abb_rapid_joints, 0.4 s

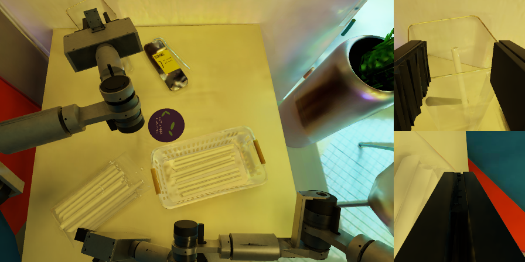R joints 134 -112 -145 -68 11 27 -70, 162 233 65, 24 88 -41, 11 40 91, 0. L joints 17 95 -29 -59 1 93 -93, 643 141 278, 86 28 -43, 31 -95 0, 40. Camera 190 -35 750, 32 -8 -94, -9 -99 5
T_ROB_R: MoveAbsJ [134.2,-111.5,-145.5,-68.0,10.7,27.2,-70.5], vmax, fine, tool0;
T_ROB_R: g_MoveTo 0.0;
T_ROB_L: MoveAbsJ [16.6,95.3,-28.5,-59.1,1.0,93.2,-92.7], vmax, fine, tool0;
T_ROB_L: g_MoveTo 39.7;

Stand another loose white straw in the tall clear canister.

T_ROB_R: MoveAbsJ [134.6,-111.6,-145.2,-68.1,11.4,28.8,-70.6], vmax, fine, tool0;
T_ROB_L: MoveAbsJ [17.2,95.9,-29.9,-60.8,-2.4,95.3,-88.3], vmax, fine, tool0;
